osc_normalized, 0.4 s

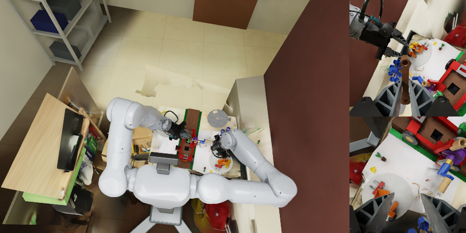R 289 -277 154, 7 18 -98, 91 40 14, 39. L 322 -102 260, -3 -82 -57, -46 52 -72, 9. Camera -155 -47 1355, 48 3 -88, 10 -99 2

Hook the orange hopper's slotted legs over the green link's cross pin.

[-0.051, -0.096, -0.077, -0.191, 0.022, -0.114, 0.04, 0.024, 0.015, 0.000, 0.001, 0.172, 0.146, 1.00]
